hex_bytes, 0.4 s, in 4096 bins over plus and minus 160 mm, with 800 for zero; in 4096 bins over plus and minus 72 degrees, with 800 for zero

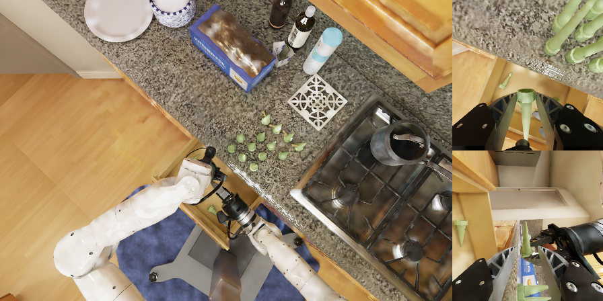R -43 926 22, -70 -13 71, 12 -99 -7, 39. L -58 920 69, 10 98 18, 93 -3 -35, 30. Camera 952, 0 99 14, 100 0 0

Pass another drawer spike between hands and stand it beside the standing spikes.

8017D19358017F37FBB687FF80A8017FC800800FFF
